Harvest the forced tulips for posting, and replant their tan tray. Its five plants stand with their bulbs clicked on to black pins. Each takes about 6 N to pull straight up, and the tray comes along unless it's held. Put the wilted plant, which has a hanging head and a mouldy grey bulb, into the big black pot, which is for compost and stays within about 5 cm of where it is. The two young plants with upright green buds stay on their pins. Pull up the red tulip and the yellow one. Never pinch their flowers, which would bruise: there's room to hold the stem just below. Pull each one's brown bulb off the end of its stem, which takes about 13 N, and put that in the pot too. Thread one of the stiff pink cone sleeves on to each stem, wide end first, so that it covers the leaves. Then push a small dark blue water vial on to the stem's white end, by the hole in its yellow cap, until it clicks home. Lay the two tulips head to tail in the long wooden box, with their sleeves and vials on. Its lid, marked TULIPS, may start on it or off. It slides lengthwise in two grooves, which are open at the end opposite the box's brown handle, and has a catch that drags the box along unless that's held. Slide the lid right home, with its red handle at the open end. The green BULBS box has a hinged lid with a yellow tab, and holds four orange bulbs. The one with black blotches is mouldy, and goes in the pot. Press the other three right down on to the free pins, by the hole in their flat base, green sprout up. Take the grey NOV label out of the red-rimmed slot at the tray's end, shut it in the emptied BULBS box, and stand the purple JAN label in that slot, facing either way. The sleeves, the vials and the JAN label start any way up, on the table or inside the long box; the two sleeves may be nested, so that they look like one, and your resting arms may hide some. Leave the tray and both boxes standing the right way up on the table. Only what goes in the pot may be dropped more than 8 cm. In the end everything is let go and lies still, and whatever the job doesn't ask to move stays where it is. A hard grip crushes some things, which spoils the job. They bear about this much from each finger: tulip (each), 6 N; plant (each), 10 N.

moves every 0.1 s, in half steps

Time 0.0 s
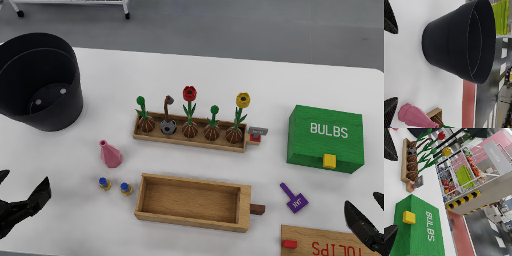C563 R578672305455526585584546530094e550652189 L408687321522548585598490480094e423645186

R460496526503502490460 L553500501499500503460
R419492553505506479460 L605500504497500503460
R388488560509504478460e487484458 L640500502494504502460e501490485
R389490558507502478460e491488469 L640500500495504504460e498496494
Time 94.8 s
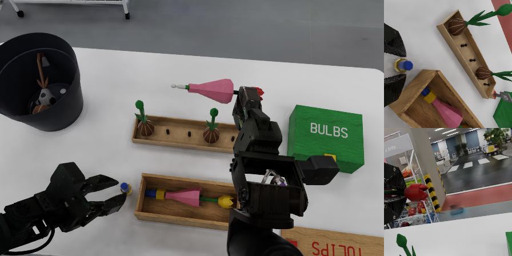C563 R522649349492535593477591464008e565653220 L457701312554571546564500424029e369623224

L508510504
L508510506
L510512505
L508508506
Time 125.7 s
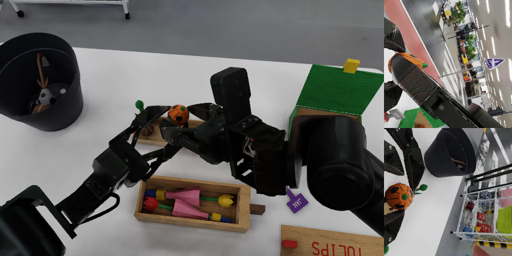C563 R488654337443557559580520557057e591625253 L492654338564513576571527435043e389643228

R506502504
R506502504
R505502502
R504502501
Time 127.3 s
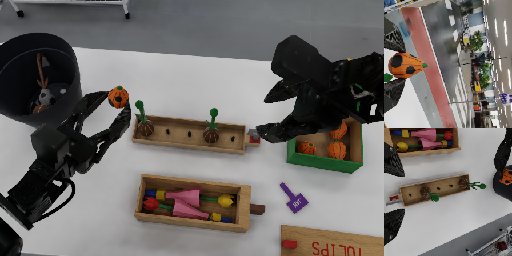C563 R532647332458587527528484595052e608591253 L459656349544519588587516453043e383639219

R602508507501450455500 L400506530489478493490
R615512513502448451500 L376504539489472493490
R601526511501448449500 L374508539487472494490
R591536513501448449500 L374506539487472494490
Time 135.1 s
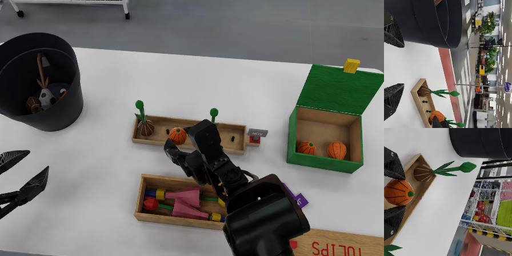C563 R487693344453554569583500556042e550656222 L414681324558524577580500440059e386633195

hold
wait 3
R488506513499496496490
R474514528498492494490
R468512536499492496490
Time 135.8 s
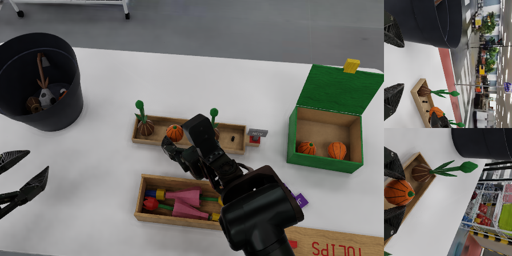C563 R484696347452556567581498559042e550655228 L414681324558524577580500440059e386633195

R471512531499494498490e513486557
R480508522e525486547
R491512516501496496490
R488514513499496496490
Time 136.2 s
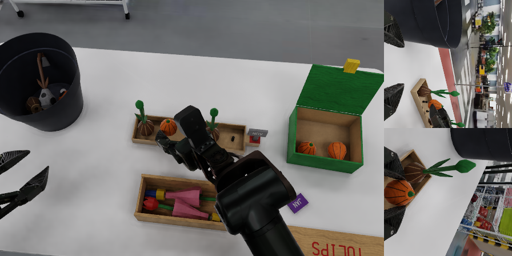C563 R481698352451557566579497561042e552653236 L414681324558524577580500440059e386633195

R489514510
R490506508e516490522
R494502502e519492517
hold
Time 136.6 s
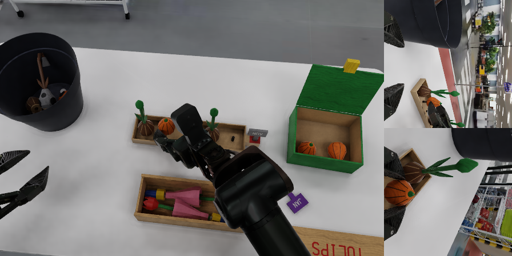C563 R479699353451557565579497562042e553652239 L414681324558524577580500440059e386633195

R500506500
R500512500
R499514498
R499514498e517494511
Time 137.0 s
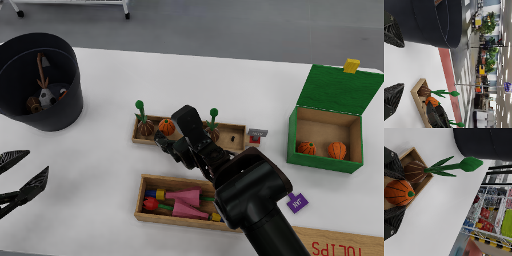C563 R479701353451557566579497562042e554651239 L414681324558524577580500440059e386633195

R497514499e520492514
R501510497
hold
hold
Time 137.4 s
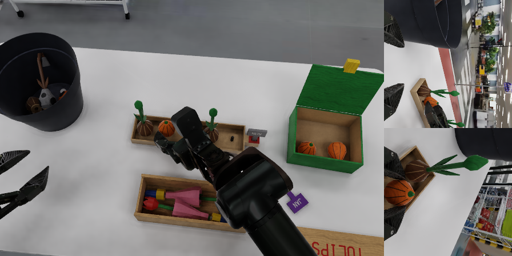C563 R479702353451557565579497562042e556651241 L414681324558524577580500440059e386633195

hold
R499506498
R499510498
R500508500500498500514
R499506498499498498506e508496506
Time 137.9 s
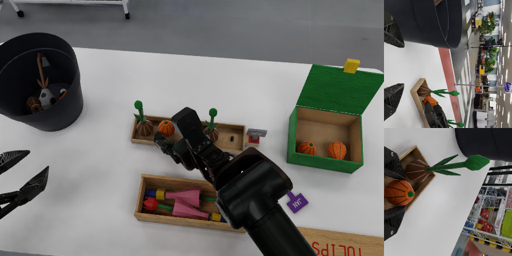C563 R479703353450557565578497562045e556651241 L414681324558524577580500440059e386633195

R501506497
hold
hold
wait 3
R500484500
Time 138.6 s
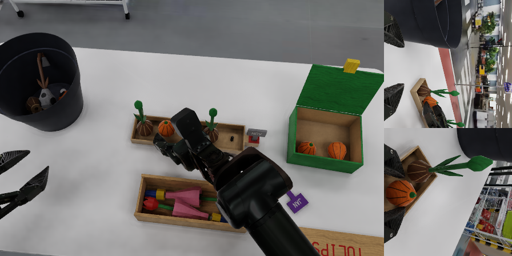C563 R479704353451558565578497562048e557650242 L414681324558524577580500440059e386633195

R501470502
R499458504
R501460504
R501474502e516492509
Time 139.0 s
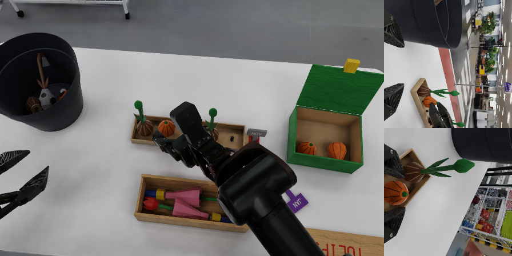C563 R479697353451558565578497562048e558650242 L414681324558524577580500440059e386633195

R501488502e513494508
R500498500500500500480
R498498501501500502480
R498498501501500502485
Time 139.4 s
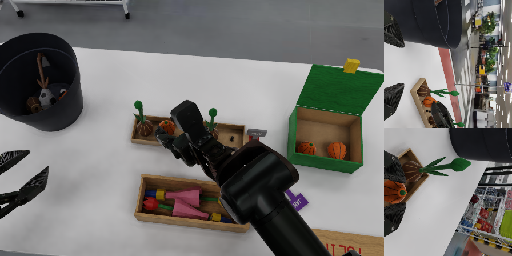C563 R480696353451558565578497562032e559649243 L414681324558524577580500440059e386633195

R497498499500500500494
R499500498
hold
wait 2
R500508500
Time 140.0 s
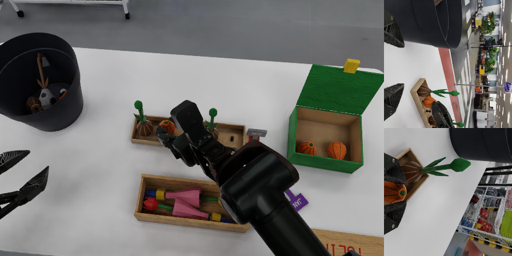C563 R479696353451558565578497562029e559649243 L414681324558524577580500440059e386633195

R500514500
R499520498
R499512498
R501514497e511494507
